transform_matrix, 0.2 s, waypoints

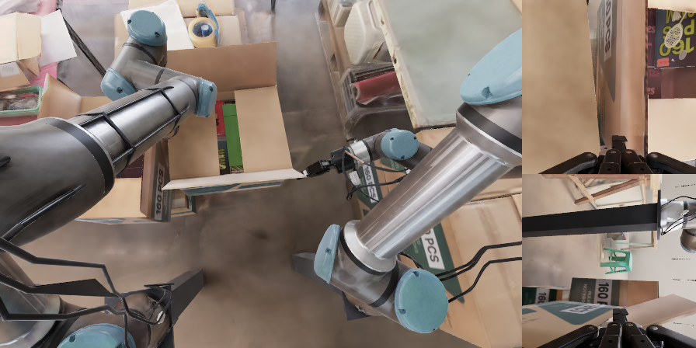R 338 -184 369, -16 94 -31, -5 30 95, 0. L 622 239 404, 2 24 -97, 10 97 24, 0. Camera 162 30 1156, 24 -11 -96, -15 -99 8
right matrix: -0.985 -0.052 -0.162 0.338 -0.170 0.302 0.938 -0.184 0.001 0.952 -0.306 0.369; gripper: 0.000
left matrix: -0.995 0.100 0.024 0.622 0.103 0.965 0.240 0.239 0.001 0.241 -0.971 0.404; gripper: 0.000

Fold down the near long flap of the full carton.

right matrix: -0.985 -0.053 -0.162 0.337 -0.171 0.303 0.938 -0.184 -0.001 0.952 -0.307 0.367
left matrix: -0.995 0.100 0.027 0.623 0.104 0.966 0.239 0.239 -0.003 0.240 -0.971 0.406
